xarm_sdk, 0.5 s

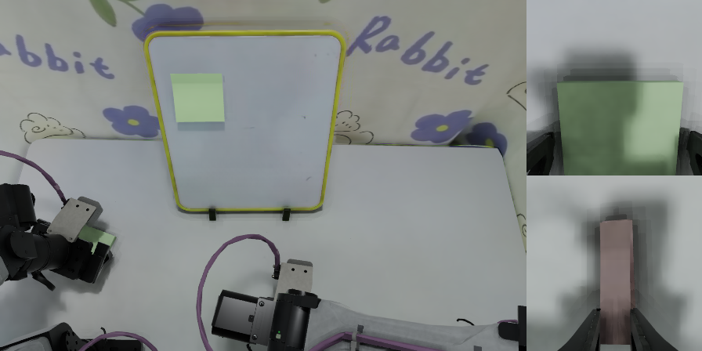R 70 -30 40, 8 -1 -100, -12 -99 -1, 18. L 191 349 18, 24 -9 -97, -33 -94 0, 89. Camera 53 7 728, 38 1 -92, 2 -100 0
right.set_servo_cartesian([70.2, -30.2, 40.3, -179.7, -4.9, -7.2])
right.set_gripper_position(174)
left.set_servo_cartesian([190.7, 348.7, 17.7, 179.8, -14.8, -19.1])
left.set_gripper_position(846)

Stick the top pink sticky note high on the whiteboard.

right.set_servo_cartesian([96.1, -33.8, 110.5, -179.7, -5.2, -7.2])
right.set_gripper_position(155)
left.set_servo_cartesian([184.4, 351.7, 81.3, 179.8, -14.5, -18.8])
left.set_gripper_position(850)
